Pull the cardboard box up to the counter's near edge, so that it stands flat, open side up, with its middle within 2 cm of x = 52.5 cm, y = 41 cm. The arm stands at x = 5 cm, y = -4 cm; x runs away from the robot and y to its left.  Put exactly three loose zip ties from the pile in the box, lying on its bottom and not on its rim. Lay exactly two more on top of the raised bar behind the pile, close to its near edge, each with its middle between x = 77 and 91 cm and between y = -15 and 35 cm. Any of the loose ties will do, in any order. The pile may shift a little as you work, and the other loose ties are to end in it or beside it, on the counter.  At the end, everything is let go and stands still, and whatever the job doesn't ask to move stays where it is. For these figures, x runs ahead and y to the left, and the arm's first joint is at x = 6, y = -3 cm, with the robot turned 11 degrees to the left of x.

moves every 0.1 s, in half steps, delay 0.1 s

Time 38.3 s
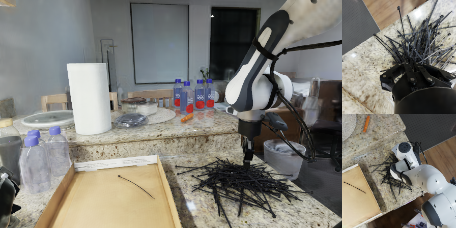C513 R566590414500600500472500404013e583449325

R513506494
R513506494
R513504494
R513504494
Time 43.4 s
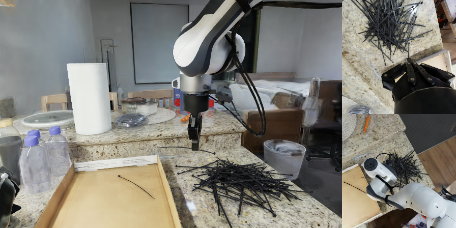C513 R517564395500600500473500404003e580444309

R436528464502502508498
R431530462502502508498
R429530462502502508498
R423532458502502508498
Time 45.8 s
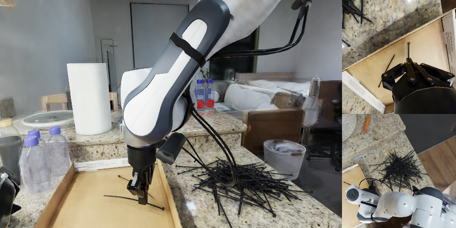C513 R479592371497600501473500404003e561454322

R493514510
R493510510
R495506512
R495504512
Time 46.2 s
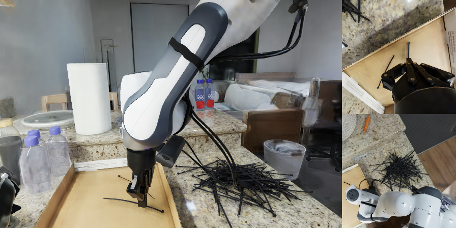C513 R479593371496600500473499404003e560454323

R497504511
R496504509
R496504507
R497504505
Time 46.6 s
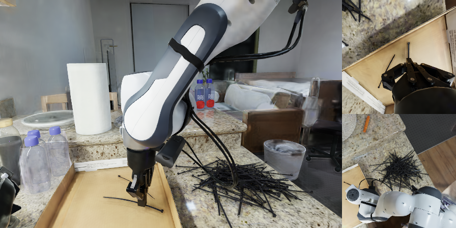C513 R478593372496600501472500404003e560455323

hold
hold
hold
hold
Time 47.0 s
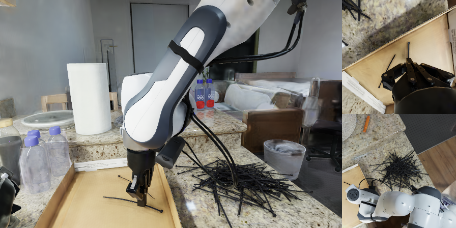C513 R478594372495600502472500404003e559455323

R500500500501500502514
R500500500501500502511
R507452502501500502510
R516406504
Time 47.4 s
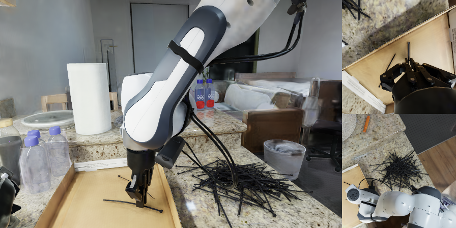C513 R477594373495600502472500404014e560454323

R542396515
R569400522
R591418526495500497500
R581450512495498497500
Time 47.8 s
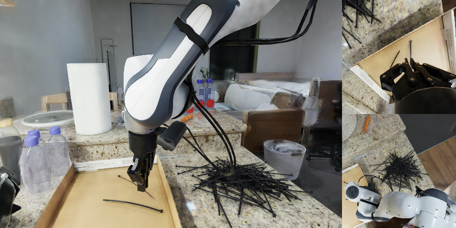C513 R480582377494600504471502404014e564451319

R586474510493498498500
R588490510493498498500
R600496515493500498500
R584496511
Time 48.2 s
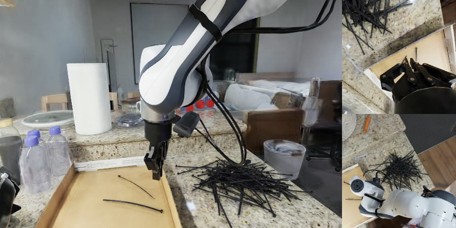C513 R490579382496600504470502405014e570448316

R585492513
R587490514496500501500
R595490518
R579490513
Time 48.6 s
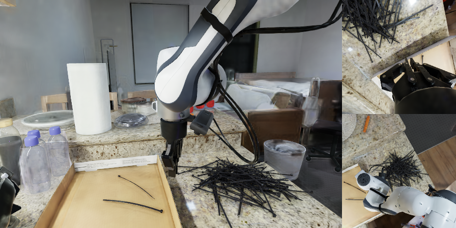C513 R502579387497600503468502405014e573447315

R581492514497500503500
R582492516
R590494522497500503500
R573494516
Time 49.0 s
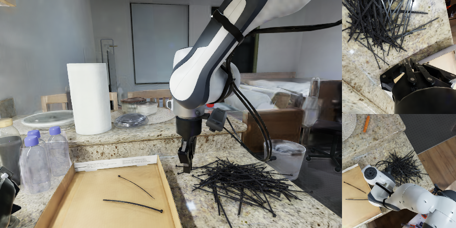C513 R513579392499600503467502406014e575447315

R576494518
R578494517497500503500
R585494521
R571492515
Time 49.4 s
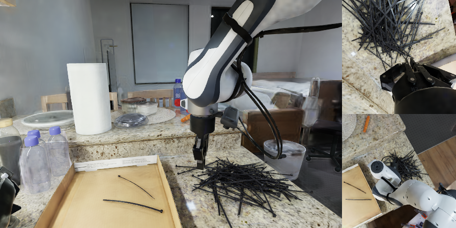C513 R524580398500600502465502406014e578446315

R573492516
R575492516497500503500
R583494522
R568494514
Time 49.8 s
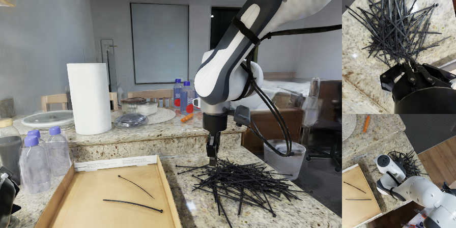C513 R535580403500600502464502407014e580446316

R573494514
R573496516497500503500
R578496519
R567498516
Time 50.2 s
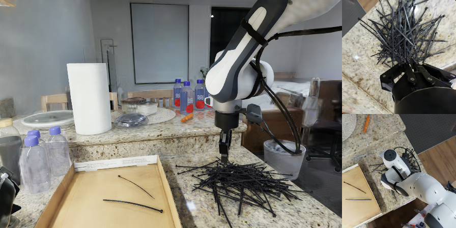C513 R546580408501600502462502407014e582446317

R560498514
R549498511
R543500511497498503500
R536500510
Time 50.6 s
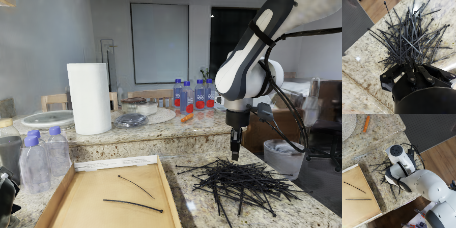C513 R555580411501600502461502408014e583446317

R532500510
R526500509
R521500508497498503500
R519500507497498503500
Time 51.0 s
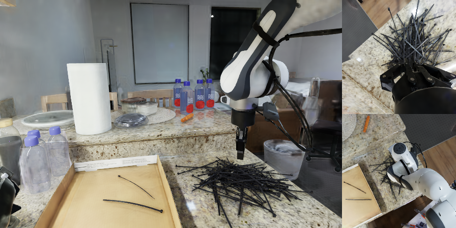C513 R560580413501600502460502408014e584446318

R519500507497496503500
R519500507497496503500
R516500506497496503500
R511500503497496503500
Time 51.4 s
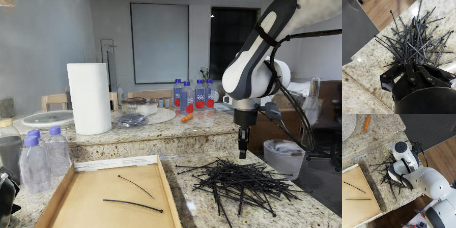C513 R562580414502600502460502408014e584446318

R506500500495496504500
R502498499497496503500
R502498499497496503500
R501498498497498503500
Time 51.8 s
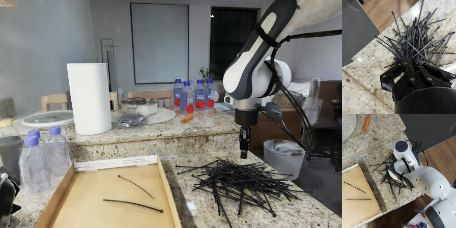C513 R564580415502600502460502408014e584446319

R499498496
R497498497
R495500497
R495500497
